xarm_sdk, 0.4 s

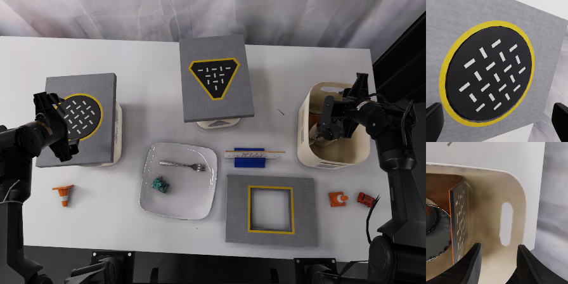R 478 -337 191, 60 -1 -80, 80 -5 60, 33. L 375 394 228, 52 14 -84, 81 24 54, 99. Camera 148 3 859, 29 2 -96, 4 -100 -1
right.set_servo_cartesian([477.5, -336.9, 190.7, 143.1, -0.9, 87.4])
right.set_gripper_position(283)
left.set_servo_cartesian([375.0, 394.3, 228.1, 147.2, 0.7, 106.0])
left.set_gripper_position(847)

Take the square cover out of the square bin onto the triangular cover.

right.set_servo_cartesian([477.8, -349.2, 155.0, 144.0, 0.1, 86.1])
right.set_gripper_position(277)
left.set_servo_cartesian([375.2, 394.2, 228.0, 147.1, 0.7, 106.0])
